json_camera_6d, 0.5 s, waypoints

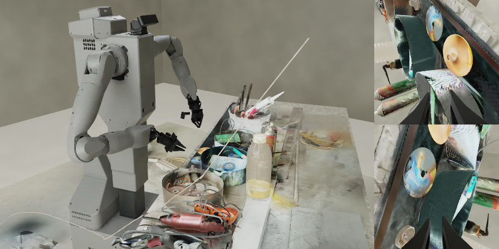R -19 133 1950, 84 41 36, 50 -85 -17, 13. L 75 4 2198, 15 78 -61, -9 62 78, 21. Camera 907, 0 -94 -34
{"right": {"position": [-0.019, 0.133, 1.950], "rotation": [-0.239, -0.325, 0.915, 0.495, -0.851, -0.173], "gripper": 0.013}, "left": {"position": [0.075, 0.004, 2.198], "rotation": [-0.984, 0.061, -0.169, -0.095, 0.623, 0.776], "gripper": 0.021}}

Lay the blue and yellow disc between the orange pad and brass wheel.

{"right": {"position": [-0.039, 0.117, 1.940], "rotation": [-0.245, -0.332, 0.911, 0.514, -0.841, -0.169], "gripper": 0.014}, "left": {"position": [0.075, 0.004, 2.198], "rotation": [-0.984, 0.061, -0.168, -0.094, 0.623, 0.776], "gripper": 0.022}}
